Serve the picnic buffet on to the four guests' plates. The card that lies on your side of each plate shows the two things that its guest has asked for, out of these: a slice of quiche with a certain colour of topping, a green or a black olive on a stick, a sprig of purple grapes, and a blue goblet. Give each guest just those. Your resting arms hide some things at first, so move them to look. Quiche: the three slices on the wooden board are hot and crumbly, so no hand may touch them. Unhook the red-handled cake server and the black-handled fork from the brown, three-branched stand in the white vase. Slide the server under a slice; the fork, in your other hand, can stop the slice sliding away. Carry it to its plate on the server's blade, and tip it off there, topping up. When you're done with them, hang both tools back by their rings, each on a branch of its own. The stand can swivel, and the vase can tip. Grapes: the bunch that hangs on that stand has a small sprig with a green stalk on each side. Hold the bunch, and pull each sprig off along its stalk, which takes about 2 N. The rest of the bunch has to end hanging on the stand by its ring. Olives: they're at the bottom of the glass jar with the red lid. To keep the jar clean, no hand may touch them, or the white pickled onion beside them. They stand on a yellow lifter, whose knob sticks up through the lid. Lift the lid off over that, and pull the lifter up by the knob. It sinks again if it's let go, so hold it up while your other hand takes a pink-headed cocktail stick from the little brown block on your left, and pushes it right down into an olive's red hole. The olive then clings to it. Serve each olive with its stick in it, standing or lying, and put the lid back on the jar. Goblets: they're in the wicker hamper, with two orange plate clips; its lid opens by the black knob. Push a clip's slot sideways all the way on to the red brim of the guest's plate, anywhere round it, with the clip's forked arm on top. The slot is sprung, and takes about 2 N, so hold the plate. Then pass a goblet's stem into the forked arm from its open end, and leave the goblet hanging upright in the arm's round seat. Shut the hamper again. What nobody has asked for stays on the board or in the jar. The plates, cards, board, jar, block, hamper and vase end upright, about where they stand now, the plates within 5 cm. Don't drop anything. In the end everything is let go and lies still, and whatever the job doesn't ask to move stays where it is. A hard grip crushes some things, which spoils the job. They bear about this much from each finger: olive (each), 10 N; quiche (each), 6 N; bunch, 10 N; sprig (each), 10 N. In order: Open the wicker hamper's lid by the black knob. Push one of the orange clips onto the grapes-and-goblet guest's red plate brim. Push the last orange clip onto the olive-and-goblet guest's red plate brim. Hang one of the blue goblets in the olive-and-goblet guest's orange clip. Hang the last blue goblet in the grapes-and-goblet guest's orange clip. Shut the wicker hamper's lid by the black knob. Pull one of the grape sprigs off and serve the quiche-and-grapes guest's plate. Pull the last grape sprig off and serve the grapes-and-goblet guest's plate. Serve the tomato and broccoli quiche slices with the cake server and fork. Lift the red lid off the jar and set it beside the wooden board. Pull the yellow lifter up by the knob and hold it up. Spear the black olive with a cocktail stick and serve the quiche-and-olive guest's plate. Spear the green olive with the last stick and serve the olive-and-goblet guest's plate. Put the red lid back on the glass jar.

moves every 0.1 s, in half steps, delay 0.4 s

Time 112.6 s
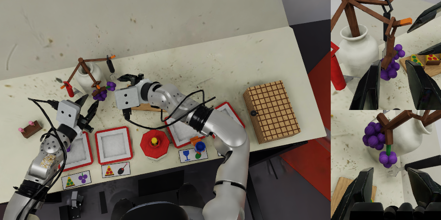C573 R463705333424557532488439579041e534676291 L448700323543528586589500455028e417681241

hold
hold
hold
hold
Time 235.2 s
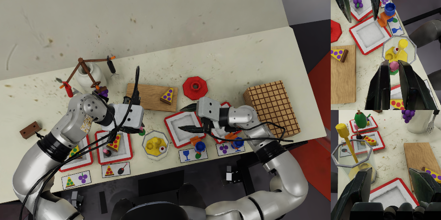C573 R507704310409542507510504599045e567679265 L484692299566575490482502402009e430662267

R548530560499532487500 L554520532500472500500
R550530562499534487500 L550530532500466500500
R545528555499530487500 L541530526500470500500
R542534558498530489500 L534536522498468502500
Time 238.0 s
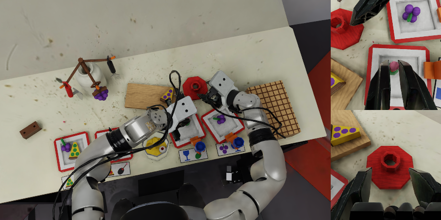C573 R524722339432557546557501582045e558685273 L514719314561575526541499409009e454682276

L498504498
hold
hold
hold
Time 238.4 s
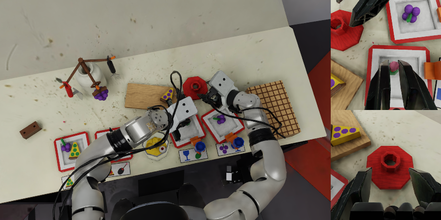C573 R524722339432557546557501582045e558685273 L515720314561575527540500408009e455682276

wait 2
L500502498500500502519
L500502498500500502519
L500496500500500500513
L503490505
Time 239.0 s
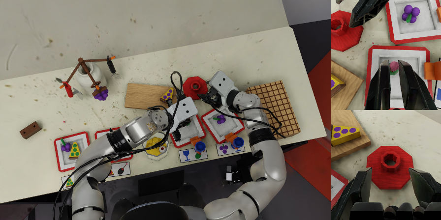C573 R524722339432557546557501582045e558685273 L515720314561574527540500408009e455682276

L503490505
L503490507
L501494504
L500496502
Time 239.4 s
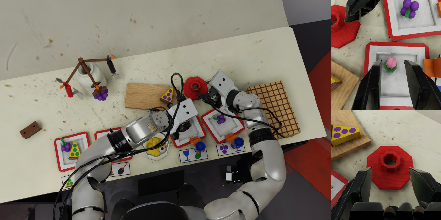C573 R524722339432557546557501582045e558685273 L514721313560576525540499408025e455682276

hold
hold
R495504503
R493508505
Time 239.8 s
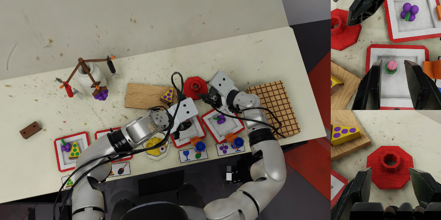C573 R524722339432557546557501582045e558685274 L515720313561575526539500408025e455682276

R490512506
R492512507
R492512508
R492514507
R492514507
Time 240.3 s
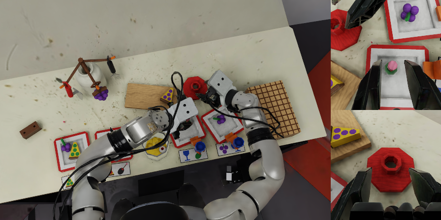C573 R522723340432557546556501583045e557686274 L515720313561575526540500408025e455682276

R492514507
R492512508
R490514506
R490514506
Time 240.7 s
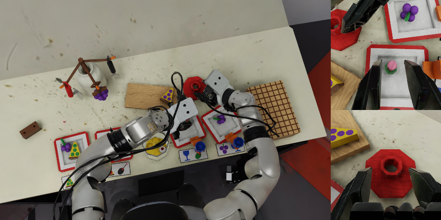C573 R521725341432557546557501582045e555687276 L515720313561575526539500408025e455682276

R491514504
R490514506
R493510503
R498506502
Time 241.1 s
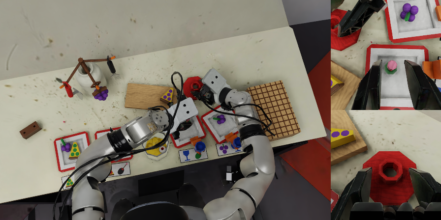C573 R519727343432557547557500582045e553688277 L515720313561575526539500408025e455682276

hold
hold
R497502497
R497502497
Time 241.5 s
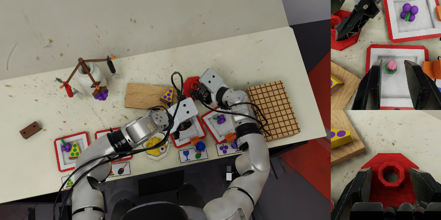C573 R517728344432557547557500582045e550689279 L515720313561575526539500408025e455682276

R497500497
hold
hold
hold
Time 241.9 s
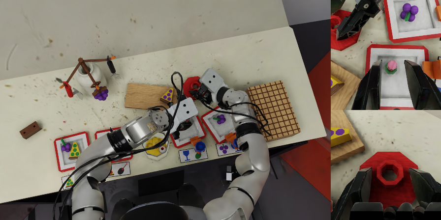C573 R518729344433557547557500582045e550689279 L515720313561575526539500408025e455682276

hold
R502502500500500498494
R502502500500500498494
R502502500500500500488
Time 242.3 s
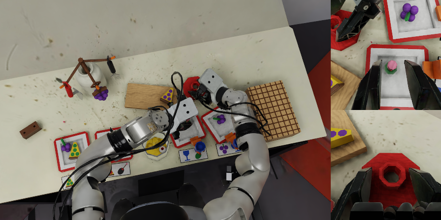C573 R517728344432557546556500583045e550689279 L515720313561575526539500408025e455682276

R502500500500500500488
R502500500502500500488
R502500500500500500488
R502500500500500500488
R502500500500500500494
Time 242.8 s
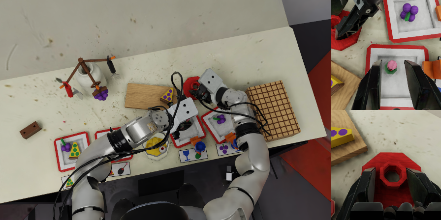C573 R517729344432557546556500583034e550689279 L515720313561575526539500408025e455682276

R500500500500500500494
R498470498500500500494 L491480496
R495440493500498500504 L481458492
R474416461500486500500 L480436489502498498500
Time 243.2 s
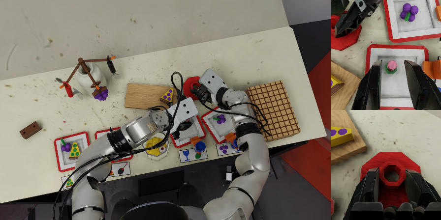C573 R517729344432557546556500583028e551688278 L515720313561575526539500408025e455682276

R451414434500476502500 L485428486501496494500
R435416412499468504500 L483424486504492491500
R430416409501466506500 L478420489507488487500
R438424417501466504500 L464440488507488487500
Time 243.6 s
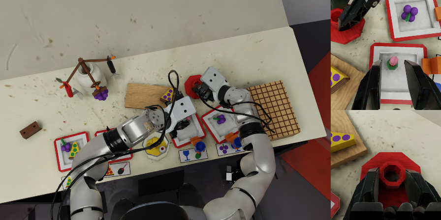C573 R518723343433558546556499583028e554686277 L512715313560575527540501408025e453680276

R448434427499468504500 L450464485505490487500
R458446440500472502500 L446480486505490489500
R465450447500466502500 L442480485506492489500
R470454452500462502500 L434478483507490487500e431504458
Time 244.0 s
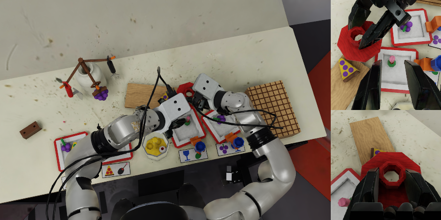C573 R510710329426559533540499591028e562679273 L509702312563571533545502411025e448678276

R480470469500472502500 L447484488506492491500e442498465
R486480470500470500500 L454482486506494489500
R486478470500464500500 L449482483505494487500
R488480479502472500500 L449488489505492489500
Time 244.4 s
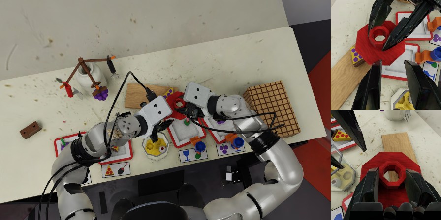C573 R503700319421558518522500598028e563675272 L498698310564566540552502414025e439680271

R490486481500470500500 L452482487507494487500
R488484479500466502500 L443480488507492487500
R491486486500472502500 L446484494508490492500
R493488484498470500500 L448482495508492490500
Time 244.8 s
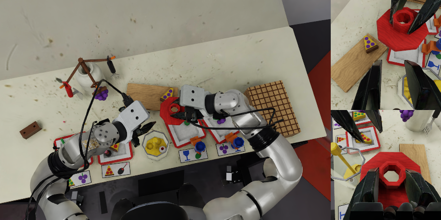C573 R500696313418558502502500600028e562673274 L487696308564561546557502418025e429680263

R492486480500466500500 L438482493509490488500
R491486486500472500500 L442488495508490492500
R490488479500470500500 L444486496510492492500
R486486472500464500500 L436492494510492492500
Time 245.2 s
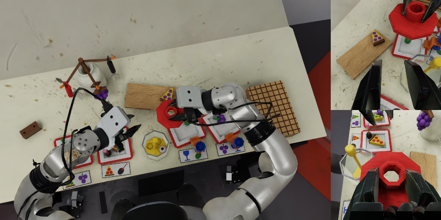C573 R498693310419558487484500599028e559673277 L478694305566555550560501420025e422680254

R489488477500472502500 L440496495507492495500
R481492465500480500500 L447494499510494494500
R471494453500486500500 L447500501507494495500
R465492443500484502500 L443508500505492497500
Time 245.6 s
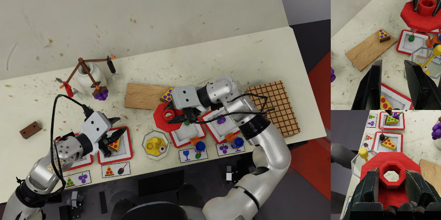C573 R496691306424558471465501594028e556672281 L468693303567551555564500423025e418679244

R471492455498488502500e504486501 L455500500506494499500
R480500469498494502500e504486499 L459504499504494499500
R488508479 L461506500502494498500
R491512484 L463508500
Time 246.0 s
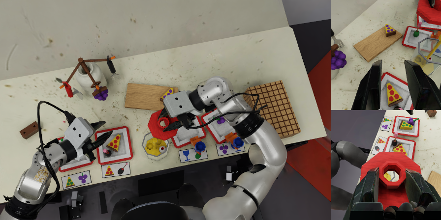C573 R493690300429559462453501588028e555672282 L460693301567547558565499424025e416678235

R492510488 L467506499
R494508490 L470508497
R493506492 L474508498502496500500
R495506493 L474510498
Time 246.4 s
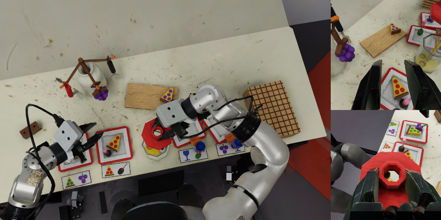C573 R490690295430559459450501587028e555671282 L454694300567544560567500426025e416679231

R495506493 L474508498
R495506493 L478508499
R497502497 L484506500
L490506500
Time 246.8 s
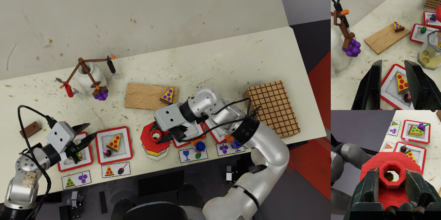C573 R489692293430558459450501587028e555672282 L450694300566543561568500426025e416679229

L492508498
L492508498
L492508498
L494504501
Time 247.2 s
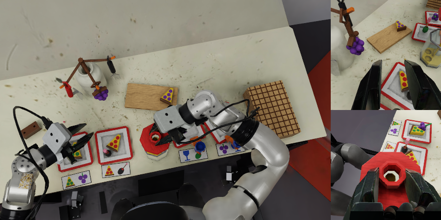C573 R489693292430558459450501587028e556672281 L448695300566542562568501427025e416679228

L496502501
hold
hold
hold
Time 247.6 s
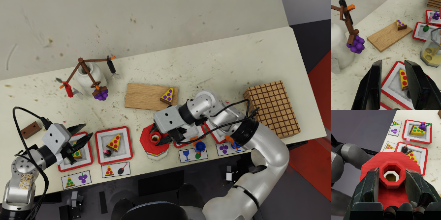C573 R488693292430558458450501586028e556672281 L448695300566543562568501427025e416679228

R498504498
R497510497
R497516497502498500500
R498512498
R500516498
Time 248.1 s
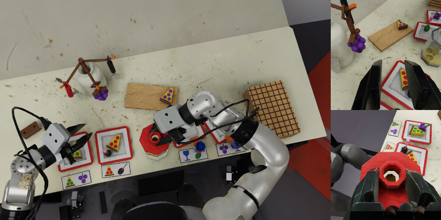C573 R488693292430558458450501586028e556672281 L447695300565543562569501427025e416679228

R500518498
R500520500
R502516500
R502516500
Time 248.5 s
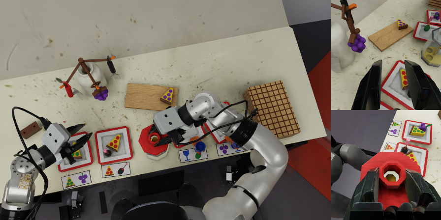C573 R488695292429557458449500586028e555674281 L447695300565543562569501427025e416679228

R502518500
R500520500
R500516500
R500516498
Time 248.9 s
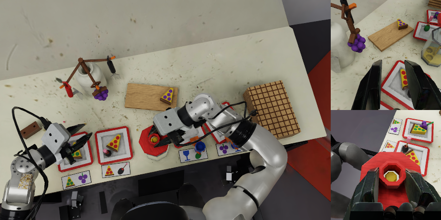C573 R488697292429557458449500586028e555675281 L447695300565543562569501427025e416679228

R502518498
R502520498
R500516500
R500518500
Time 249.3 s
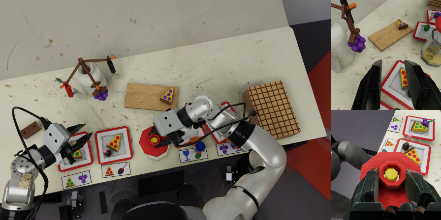C573 R488700292429557458449500586028e555676281 L447695300565543562569501427025e416679228

R500518498
R502522498
R502516498
R500510498
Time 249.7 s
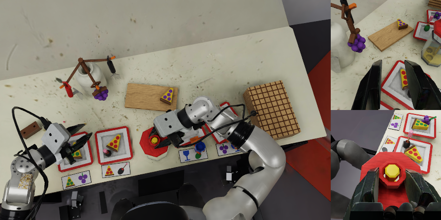C573 R488702292429557458449500586028e555677280 L447695300565543562569501427025e416679228

R500506498
R500504498
R500504498
R500504498
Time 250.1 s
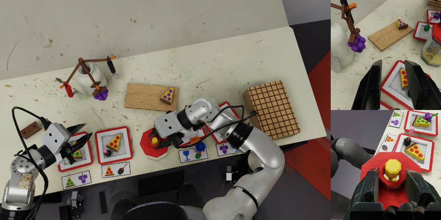C573 R488704292429557459449500586028e555678280 L447695300565543562569501427025e416679228

hold
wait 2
R500504500
R500508500
R500510500
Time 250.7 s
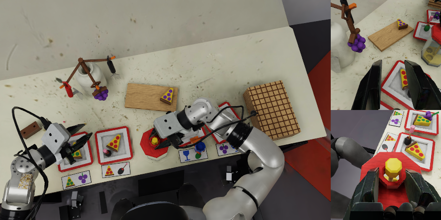C573 R488705292430558458449500586028e555679280 L447695300565543562569501427025e416679228

R502512500
R502512500
R500514500
R500508500
R500504500
R502504500
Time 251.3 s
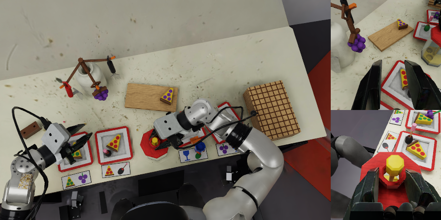C573 R488707292430558458449500586028e555679280 L447695300565543562569501427025e416679228

R502504500
R500504500
R500500500
hold
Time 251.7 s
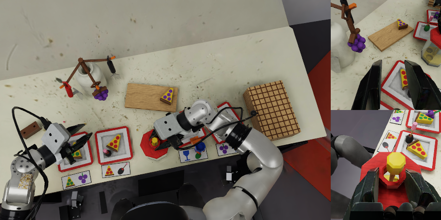C573 R488708292430558458449500586028e555680280 L447695300565543562569501427025e416679228

hold
R502498500
R502496500
R502494500
R502494500
R502494500502498500518
R502494500502498500518
R502494500502498500513
R500494502
R500496502
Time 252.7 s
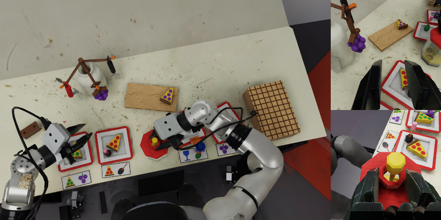C573 R488708292430558459449500586030e555680280 L447695300565543562569501427025e416679228

hold
hold
R511468506
R522438513500502502500
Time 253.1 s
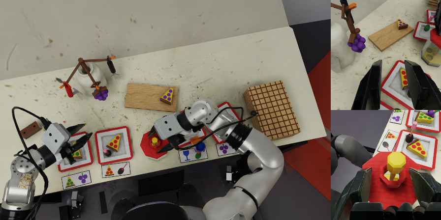C573 R488707292430558458449500586046e555679280 L447695300565543562569501427025e416679228

R543428518496514507500
R556436516493526515500
R560454515492532517500
R546462512494528519500
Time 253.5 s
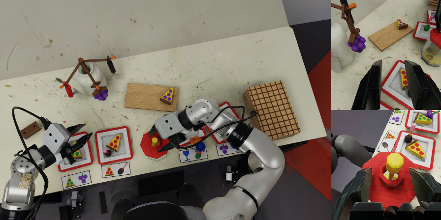C573 R489704293430559459449499586046e556678279 L447695300565543562569501427025e416679228

R534472512496524518500
R519480508497514512500
R517484508500512510500
R517488506498512508500
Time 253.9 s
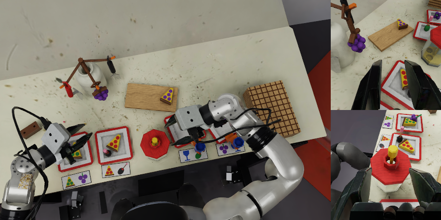C573 R499695296422553468462500593046e563672273 L447695300565543562569501427025e416679228

R523490509498516508500
R517488508498512508500
R515490507499512506500
R515492507499512506500
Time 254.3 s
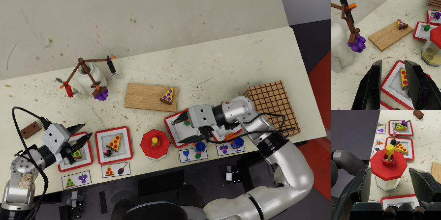C573 R504692297416548475471499596046e566669269 L447695300565543562569501427025e416679228

R517494508497512505500
R513494507497508505500
R509494506499506504500
R507498506
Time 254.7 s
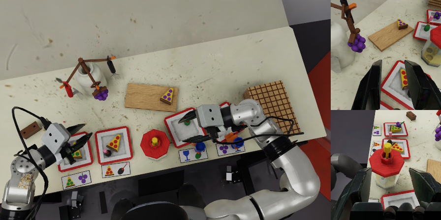C573 R507691298413545480478499597046e568667265 L447695300565543562569501427025e416679228

R505500503
R503502503
R503502503
R503502503
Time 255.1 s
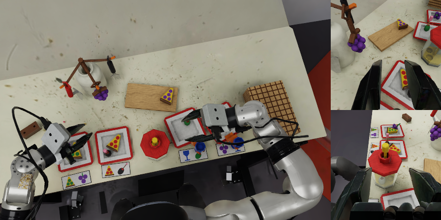C573 R508690298411543483481499598046e569666264 L447695300565543562569501427025e416679228

R503502503
R503502503
hold
hold
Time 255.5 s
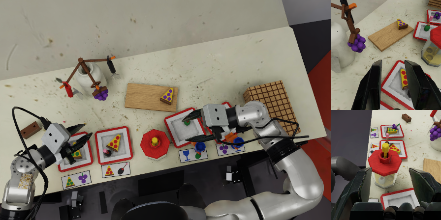C573 R508690298411542483481499598046e569665264 L447695300565543562569501427025e416679228

hold
hold
hold
hold
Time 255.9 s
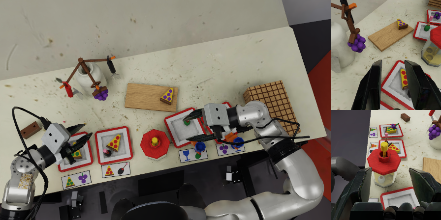C573 R509690298411542484482500598046e569665264 L447695300565543562569501427025e416679228

hold
hold
hold
hold
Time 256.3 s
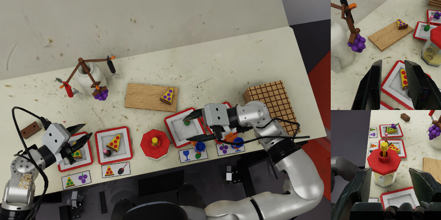C573 R509690298411542484482500598046e569665264 L447695300565543562569501427025e416679228

hold
hold
hold
hold
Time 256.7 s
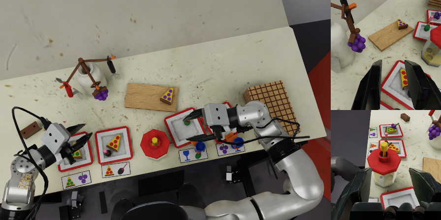C573 R509690299411542484482500598046e569665264 L447695300565543562569501427025e416679228

done
